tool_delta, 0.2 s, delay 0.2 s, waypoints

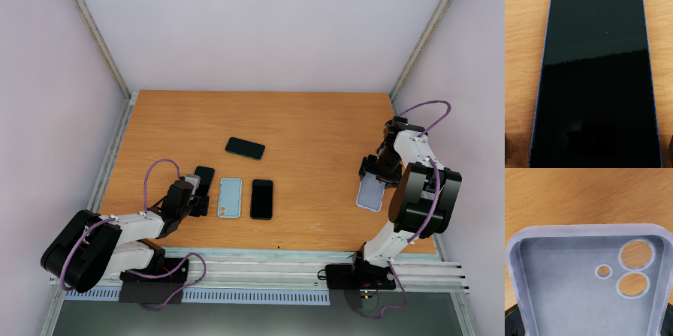R 396 838 470, 1 100 -1, 92 -1 -40, 75. L -205 913 454, 14 71 69, 98 1 -20, 91. Camera 928, 0 85 53, 100 0 0

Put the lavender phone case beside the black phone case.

R476440486501502497493 L501503500498500500501
